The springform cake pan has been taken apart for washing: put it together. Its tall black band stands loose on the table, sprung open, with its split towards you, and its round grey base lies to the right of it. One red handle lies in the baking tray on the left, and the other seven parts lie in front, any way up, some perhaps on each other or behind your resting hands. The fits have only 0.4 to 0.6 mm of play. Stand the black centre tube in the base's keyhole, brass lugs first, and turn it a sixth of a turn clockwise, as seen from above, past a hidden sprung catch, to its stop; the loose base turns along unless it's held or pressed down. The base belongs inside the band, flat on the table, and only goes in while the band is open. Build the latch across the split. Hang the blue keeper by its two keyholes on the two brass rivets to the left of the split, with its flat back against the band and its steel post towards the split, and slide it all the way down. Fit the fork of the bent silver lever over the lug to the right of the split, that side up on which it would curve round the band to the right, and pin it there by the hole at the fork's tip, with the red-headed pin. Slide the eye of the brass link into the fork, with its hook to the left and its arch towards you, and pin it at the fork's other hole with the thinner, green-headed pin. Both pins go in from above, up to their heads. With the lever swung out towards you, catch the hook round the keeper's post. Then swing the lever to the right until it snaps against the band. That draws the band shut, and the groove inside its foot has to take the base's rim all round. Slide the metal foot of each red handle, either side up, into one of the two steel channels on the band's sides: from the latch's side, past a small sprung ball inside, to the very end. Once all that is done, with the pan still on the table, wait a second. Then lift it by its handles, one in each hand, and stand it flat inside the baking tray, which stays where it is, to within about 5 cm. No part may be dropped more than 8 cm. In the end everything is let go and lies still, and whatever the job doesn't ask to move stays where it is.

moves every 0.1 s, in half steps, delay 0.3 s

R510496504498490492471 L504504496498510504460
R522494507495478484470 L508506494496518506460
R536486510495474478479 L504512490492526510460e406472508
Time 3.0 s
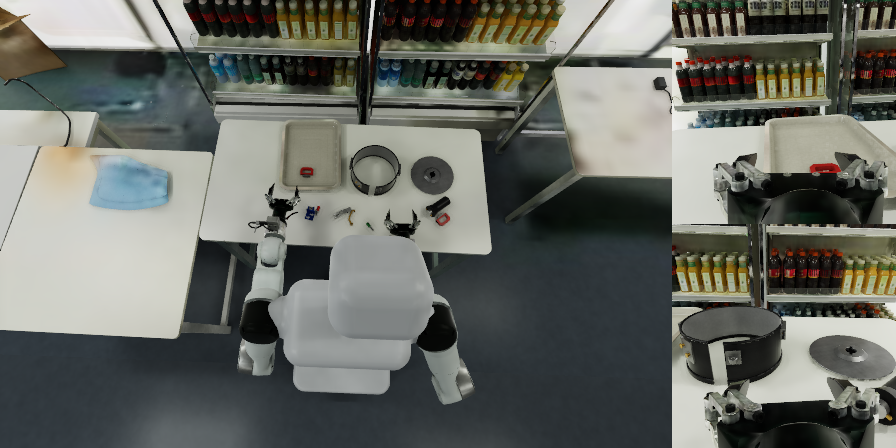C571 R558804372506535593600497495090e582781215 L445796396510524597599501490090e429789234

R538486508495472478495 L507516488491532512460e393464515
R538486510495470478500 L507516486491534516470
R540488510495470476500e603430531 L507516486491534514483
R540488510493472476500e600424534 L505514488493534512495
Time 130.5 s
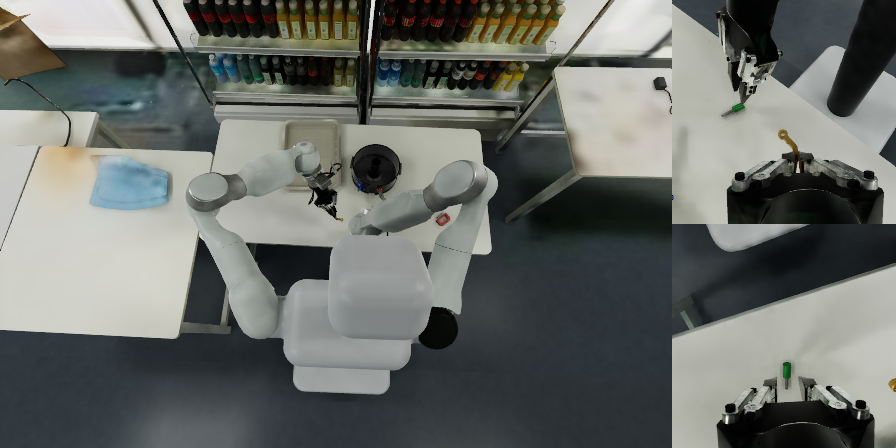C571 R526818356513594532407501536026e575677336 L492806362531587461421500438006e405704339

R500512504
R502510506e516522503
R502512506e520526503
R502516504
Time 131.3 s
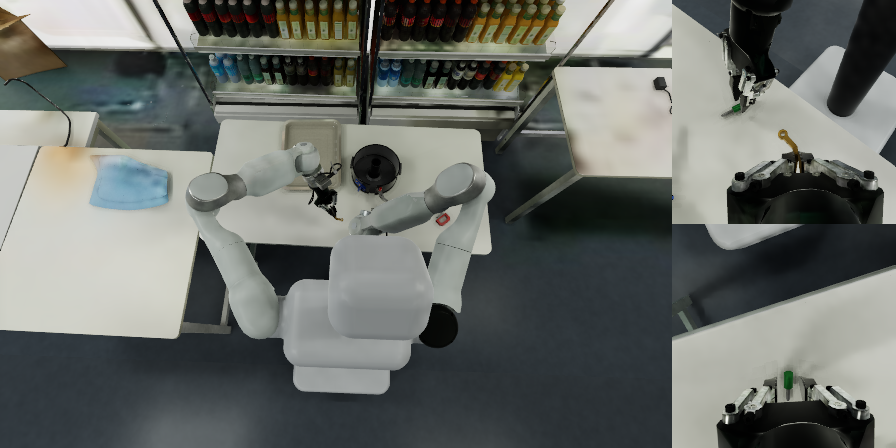C571 R527824357514594532407501537026e579687339 L492806362531587461421500438006e405704339

R500502500500500502484
R500500502500500500491
R500500500498500500491
R500502500498500500491
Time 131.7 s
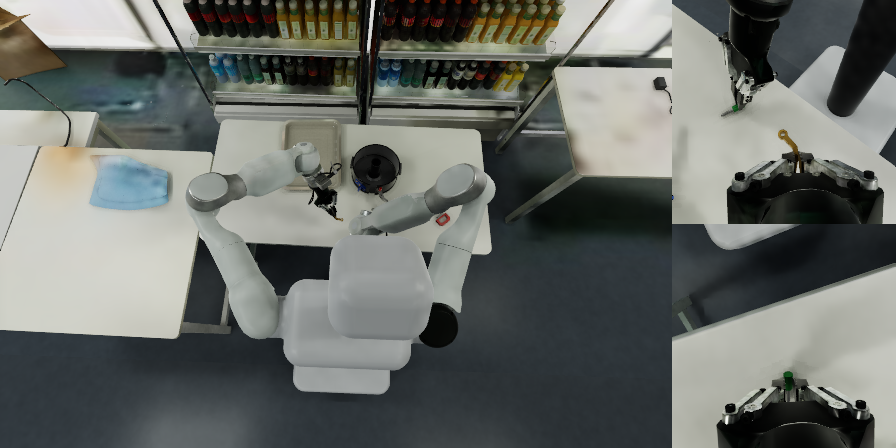C571 R527825358514594532407501538010e580689339 L492806362531587461421500438006e405704339

hold
hold
hold
hold
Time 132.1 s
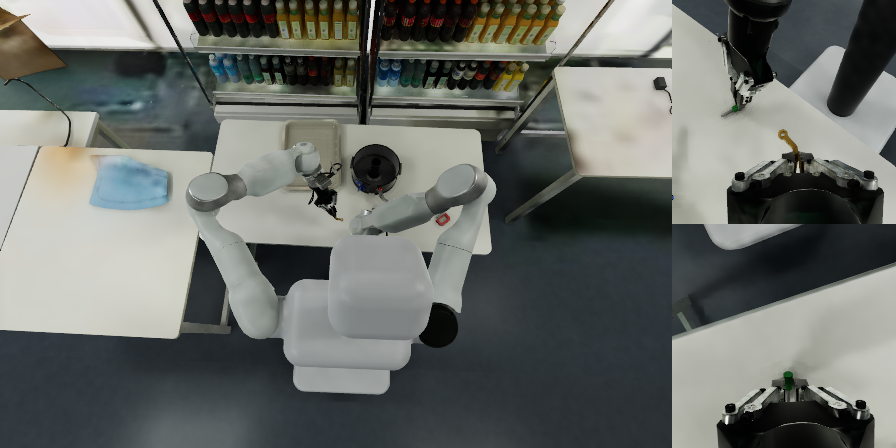C571 R527825358514594531407501537010e581688339 L492806362531587461421500438006e405704339

R500476500 L519502511500490500495
R500450500 L537504522502478500495
R502438508501510512491 L549506528502470500495
R507442512501520524491 L551508526502466500495
R511454514501526528491 L555508526502466500495
R509464512499526528491 L555508524502468500495
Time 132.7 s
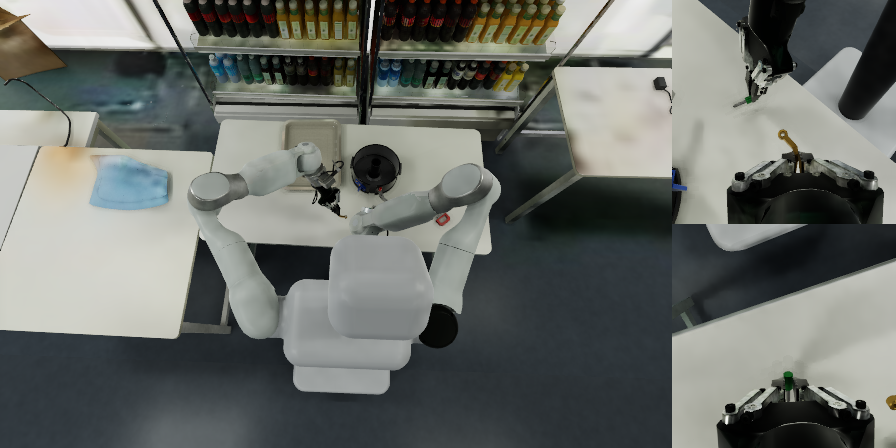C571 R527820358513594530408500539010e584685336 L497807365535587466428501430006e406705340

R511470512499526530491 L555506526502468500495
R511472514499526530491 L555506526500466498495
R511474512499526528491 L555506528502466498495e512530505
R509474514499526528491 L553508526502468500495
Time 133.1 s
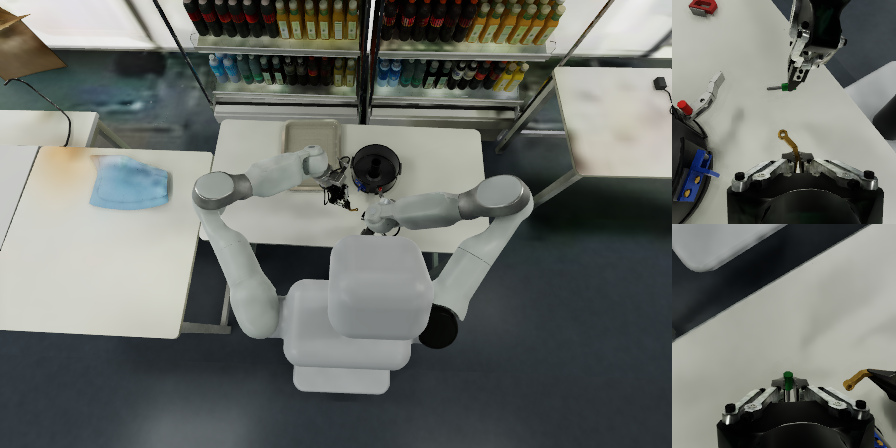C571 R530811360499596529418483555010e602684326 L508808371542588477448502414006e408707341

R509476512499526530491 L557506521500468498495
R511476512499526530491 L557506525500466500495
R510478510499526528491 L551508522502470500495
R509478512499526528491 L547506520502474498495
